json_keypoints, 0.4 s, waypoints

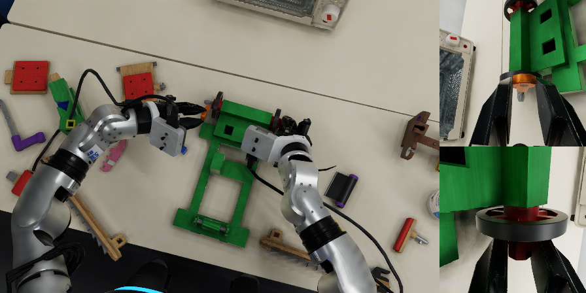R 424 -106 24, 73 21 -65, 67 -6 74, 16. L 387 55 68, 42 -79 -44, -68 5 -73, 19. Camera 143 -40 808, 25 6 -97, 23 -97 0
{"right": {"points": [336.0, -131.3, 101.9, 411.7, -105.3, 10.7, 435.7, -107.4, 37.1]}, "left": {"points": [336.9, 150.2, 120.9, 373.9, 56.2, 53.2, 400.5, 54.1, 82.1]}}

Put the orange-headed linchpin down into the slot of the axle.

{"right": {"points": [336.0, -131.5, 101.8, 417.1, -105.8, 16.5, 430.6, -107.0, 31.3]}, "left": {"points": [343.1, 150.2, 115.7, 386.3, 55.6, 54.9, 399.8, 54.5, 69.6]}}
